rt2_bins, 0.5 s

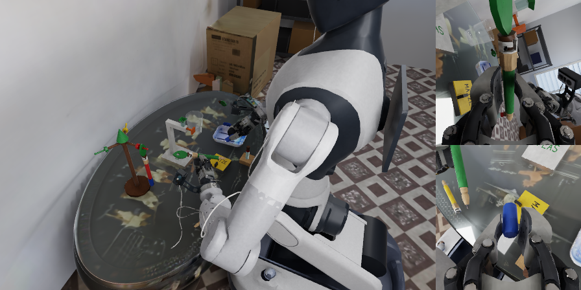R 309 -99 173, 56 59 -59, 55 -79 -26, 20. L 364 66 173, 68 -73 9, -29 -15 94, 14. Camera -47 700 958, 34 -64 -69, -89 -47 0

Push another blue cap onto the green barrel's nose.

0 108 155 133 137 71 141 255 136 136 124 97 176 140 255
